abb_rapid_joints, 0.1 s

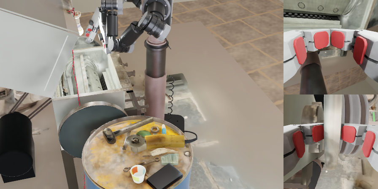R joints -69 82 -145 106 4 -87 -144, 539 -229 70, 48 18 -86, 34 -94 -1, 16. L joints -124 -108 148 -112 -31 120 -107, 327 58 164, 6 -34 -94, 36 -87 34, 0. Torso joints 206. Base. Head 24 60. Camera -88 2080 1378, 7 -79 -61, -100 -9 0
T_ROB_R: MoveAbsJ [-69.1,82.4,-144.5,106.3,3.6,-86.9,-143.8], vmax, fine, tool0;
T_ROB_R: g_MoveTo 15.5;
T_ROB_L: MoveAbsJ [-124.0,-108.4,148.5,-112.1,-31.0,120.3,-107.0], vmax, fine, tool0;
T_ROB_L: g_MoveTo 0.0;
Set_torso [206.4];
Set_base [0.0,0.0,0.0];
Set_head [24.0,60.0];

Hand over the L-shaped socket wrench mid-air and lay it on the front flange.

T_ROB_R: MoveAbsJ [-70.0,81.9,-144.7,107.4,3.2,-87.3,-143.5], vmax, fine, tool0;
T_ROB_R: g_MoveTo 14.6;
Set_head [23.9,60.0];
